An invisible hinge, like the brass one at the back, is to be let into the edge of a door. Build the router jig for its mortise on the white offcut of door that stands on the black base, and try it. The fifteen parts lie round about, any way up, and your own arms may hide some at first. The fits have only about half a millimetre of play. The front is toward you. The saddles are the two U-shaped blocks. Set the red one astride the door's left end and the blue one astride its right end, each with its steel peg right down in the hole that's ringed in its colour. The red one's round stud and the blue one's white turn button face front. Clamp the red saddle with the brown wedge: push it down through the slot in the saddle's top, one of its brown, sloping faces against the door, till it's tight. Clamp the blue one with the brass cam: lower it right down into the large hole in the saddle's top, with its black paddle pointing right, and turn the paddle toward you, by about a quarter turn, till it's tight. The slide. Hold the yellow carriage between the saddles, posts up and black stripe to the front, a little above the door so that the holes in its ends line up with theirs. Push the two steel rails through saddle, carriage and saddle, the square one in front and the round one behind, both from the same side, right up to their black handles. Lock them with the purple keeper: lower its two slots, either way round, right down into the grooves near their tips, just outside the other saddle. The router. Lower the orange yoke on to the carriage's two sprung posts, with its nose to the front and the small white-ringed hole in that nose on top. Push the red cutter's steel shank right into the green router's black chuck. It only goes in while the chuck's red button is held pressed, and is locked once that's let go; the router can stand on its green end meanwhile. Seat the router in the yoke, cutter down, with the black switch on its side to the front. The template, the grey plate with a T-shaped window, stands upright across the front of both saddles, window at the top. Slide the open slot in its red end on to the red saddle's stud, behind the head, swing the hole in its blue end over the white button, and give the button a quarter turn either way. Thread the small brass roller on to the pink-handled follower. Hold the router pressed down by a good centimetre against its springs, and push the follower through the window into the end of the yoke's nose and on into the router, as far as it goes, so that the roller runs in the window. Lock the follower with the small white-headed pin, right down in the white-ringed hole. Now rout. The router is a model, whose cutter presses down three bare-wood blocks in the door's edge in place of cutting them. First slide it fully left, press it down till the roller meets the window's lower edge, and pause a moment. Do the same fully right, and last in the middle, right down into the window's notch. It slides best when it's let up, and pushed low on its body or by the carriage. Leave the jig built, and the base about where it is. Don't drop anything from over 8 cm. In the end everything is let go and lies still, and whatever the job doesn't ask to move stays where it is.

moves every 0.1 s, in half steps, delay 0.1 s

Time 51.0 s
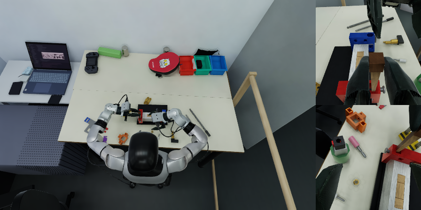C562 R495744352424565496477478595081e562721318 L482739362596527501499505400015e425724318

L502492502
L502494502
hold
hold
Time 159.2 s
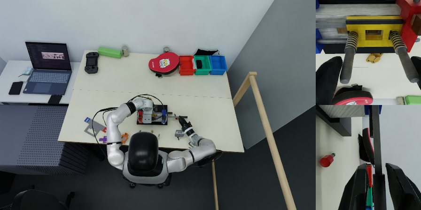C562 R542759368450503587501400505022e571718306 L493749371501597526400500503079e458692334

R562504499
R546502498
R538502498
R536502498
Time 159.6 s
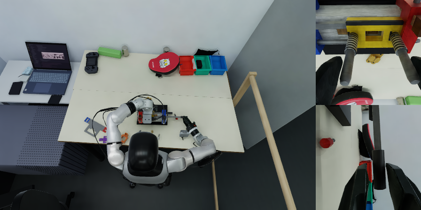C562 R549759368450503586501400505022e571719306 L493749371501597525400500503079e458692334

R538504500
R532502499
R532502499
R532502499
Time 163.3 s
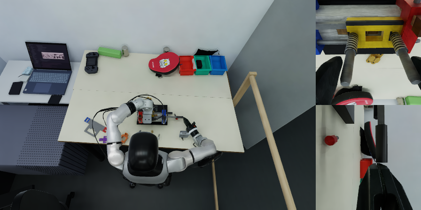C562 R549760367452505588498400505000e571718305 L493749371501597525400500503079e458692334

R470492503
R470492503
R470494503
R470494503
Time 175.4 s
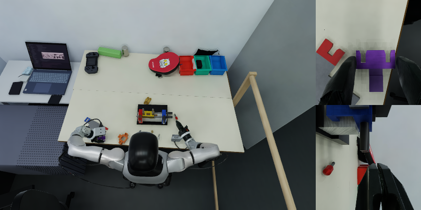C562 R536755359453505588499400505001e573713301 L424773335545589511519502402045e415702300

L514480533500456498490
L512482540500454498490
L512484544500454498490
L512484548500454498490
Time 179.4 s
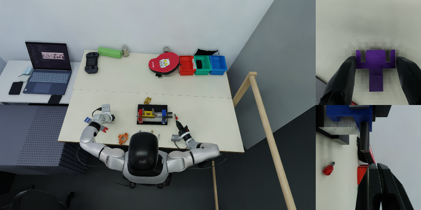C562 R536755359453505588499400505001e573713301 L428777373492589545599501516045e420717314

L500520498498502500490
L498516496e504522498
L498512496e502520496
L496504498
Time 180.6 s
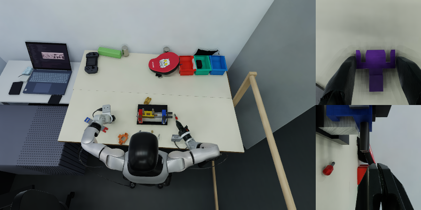C562 R536755359453505588499400505001e573713301 L428779373493589545599501515045e421720314

L502502498
L502502498
hold
L500502498500500500514
L500500500500500500509
L500500500500500500507
hold
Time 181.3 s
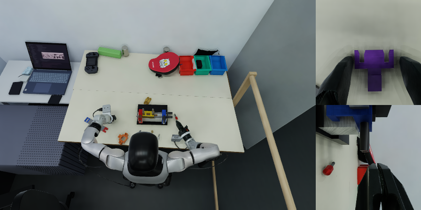C562 R536755359453505588499400505001e573713301 L428779373493589545599500514053e421720314

hold
hold
L500478492500500502528
L499456484498500502528
L505450486500512504516
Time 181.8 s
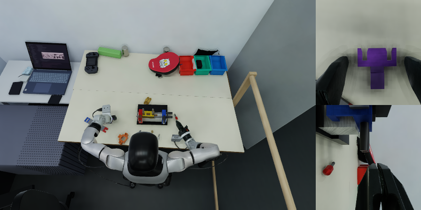C562 R536755359453505588499400505001e573713301 L427778372491590544599502515071e420719313

L512454493502524506500
L510464500501536514500e496496496
L504472502501540518500e500500498
L498476504501542522500
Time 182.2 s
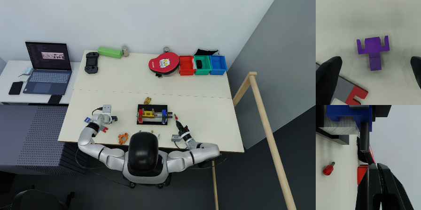C562 R536755359453505588499400505001e573713301 L429773369493590543600506503080e418716311

L494474504503542522500
L494478504503542522500
L494484498501542524500
L496486500501542524500
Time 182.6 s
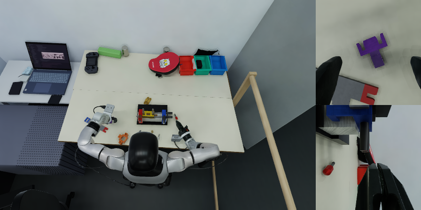C562 R536755359453505588499400505001e573713301 L429770368495590544595518475080e418715311

L496486500499544524500
L496488500499544522500
L496490500501542524500
L498492500501542522500
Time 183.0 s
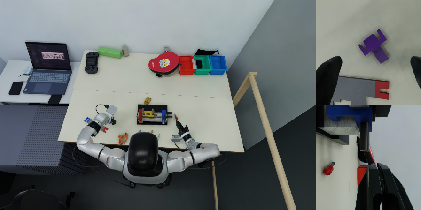C562 R536755359453505588499400505001e573713301 L429768367495590543583528451080e418712311

L500490504501544522500
L498490504501544522500
L498492502501544522500
L498494500501544522500
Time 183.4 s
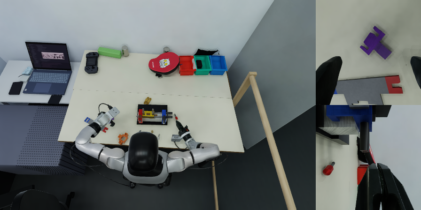C562 R536755359453505588499400505001e573713301 L430768366495590543564536432080e418710311

L500494502501546522500
L500494502501546522500
L500494502501546522500
L500496502499544522500
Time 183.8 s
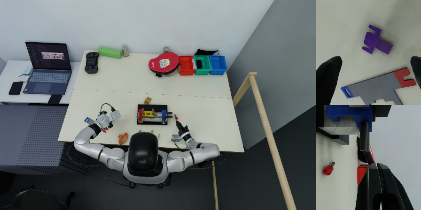C562 R536755359453505588499400505001e573713301 L429768365495590543539541418080e417708309

L502496502499546522500
L500496502499546522500
L500496500499546522500
L502498500499544522500
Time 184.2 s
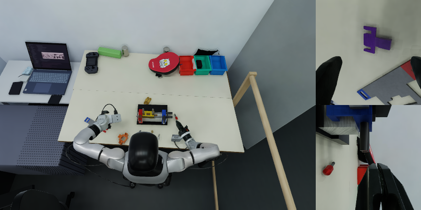C562 R536755359453505588499400505001e573713301 L430768365495590543511543410080e417706308

L500498500501544522500
L500498500499546522500
L500498500499546522500
L502498500499546522500
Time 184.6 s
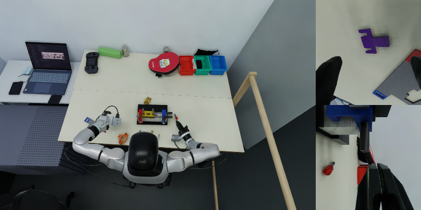C562 R536755359453505588499400505001e573713301 L430769364496590543482541411080e416706307

L498498498499544522500
L498498498499544522500
L498500498499544522500
L498500498497544522500
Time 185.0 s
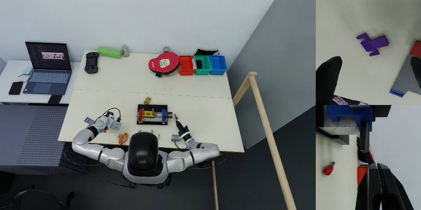C562 R536755359453505588499400505001e573713301 L430769363496590543455536419080e416705307

L496500498497544522500
L496498498497544522500
L496498496497544522500
L498498496499544522500
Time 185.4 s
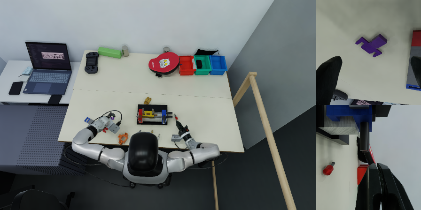C562 R536755359453505588499400505001e573713301 L430770362496591542431528433080e416704307

L496500496499544522500
L496500496497544524500
L496498496497542524500
L498498496497542522500
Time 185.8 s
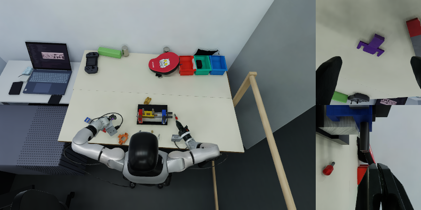C562 R536755359453505588499400505001e573713301 L430770362495591542413517453080e416704307

L498500496497544522500
L496500496497544522500
L496498496497544522500
L496498496497528516500
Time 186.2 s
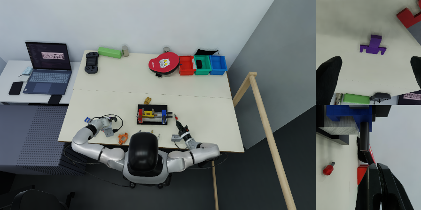C562 R536755359453505588499400505001e573713301 L429770361495591542403505477080e417703307

L496500498498514508500
hold
hold
hold
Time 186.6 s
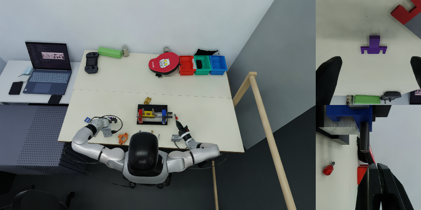C562 R536755359453505588499400505001e573713301 L429770361495591542401501486080e417703307

hold
L498514504500500502460
L498526508500500502460
L497532512500498502463
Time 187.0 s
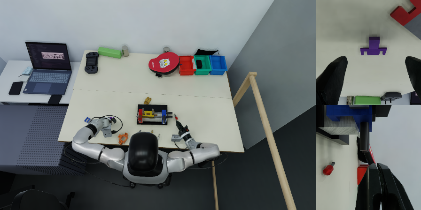C562 R536755359453505588499400505001e573713301 L429770361495591541401500487067e417703308

L492526510502498502481
L492522510502498502492
L494514506
L496512506
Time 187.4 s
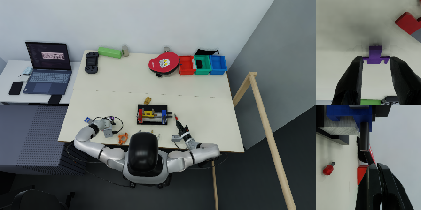C562 R536755359453505588499400505001e573713301 L429776362494591541401499487030e418706311

L496512504
L496516506
L496516506
L494512504
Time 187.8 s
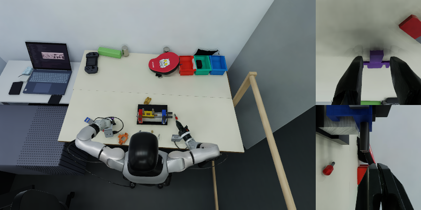C562 R536755359453505588499400505001e573713301 L429778363494591541401499486030e418707312

L494504502
L496500502
hold
hold
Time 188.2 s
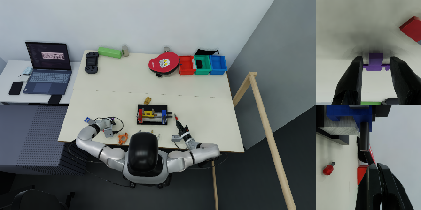C562 R536755359453505588499400505001e573713301 L428780364494591541401499486030e419708312

hold
L500500500500500500470
L500500500500500500470
L500500500500500500484
L500500500500500500485
